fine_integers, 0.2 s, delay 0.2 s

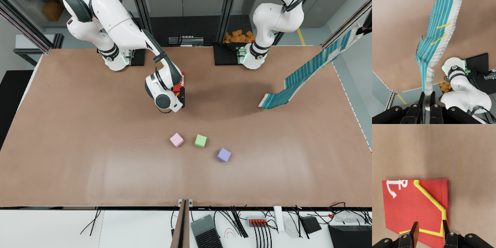R 311 -80 72, -58 2 -82, 82 -1 -58, 40. L 382 602 588, -43 7 -90, -29 -95 7, 11. Camera 824 29 937, -33 -2 -94, 0 100 -2
31070,-8040,7243,-18740,-18503,5759,3982,38233,60162,58818,-30240,4730,7057,1140

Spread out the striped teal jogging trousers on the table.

34573,-10309,14176,-20173,-18789,2582,4059,39584,61497,59566,-29462,4716,7336,19
